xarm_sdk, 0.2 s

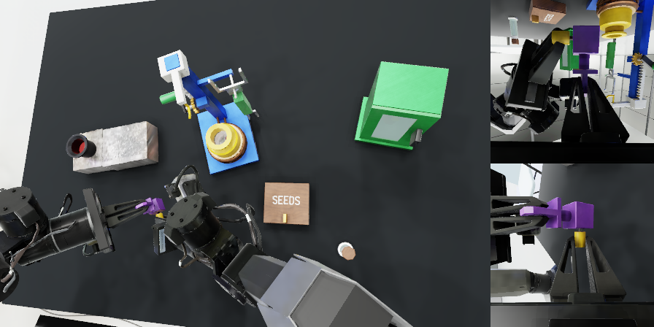R 294 108 128, 24 83 -50, 29 -55 -78, 11. L 316 130 174, 39 -79 -47, 90 44 2, 5. Camera 302 -190 703, 17 24 -96, 5 -97 -23
right.set_servo_cartesian([294.4, 108.5, 128.1, -122.5, -21.9, -2.9])
right.set_gripper_position(103)
left.set_servo_cartesian([316.3, 129.5, 173.9, 177.9, 62.2, 114.0])
left.set_gripper_position(43)

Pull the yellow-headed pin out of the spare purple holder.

right.set_servo_cartesian([284.4, 103.3, 128.1, -122.6, -21.9, -3.0])
right.set_gripper_position(0)
left.set_servo_cartesian([316.2, 129.6, 173.8, 177.9, 62.2, 114.0])
left.set_gripper_position(0)
